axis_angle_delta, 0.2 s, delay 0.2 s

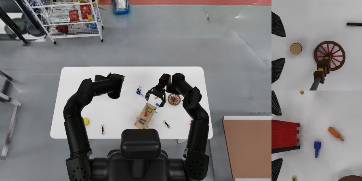R 425 -104 71, -43 25 -87, -50 -87 0, 87. L 520 201 99, 2 24 -97, 100 -8 0, 47. Camera 29 1 1346, 37 1 -93, 1 -100 -1

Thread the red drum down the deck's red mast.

right position: 0.0 0.0 0.0; gripper: 8.7
left position: 0.3 0.6 -1.3; rotation: 0.70 0.24 -0.67 1.7; gripper: 4.8
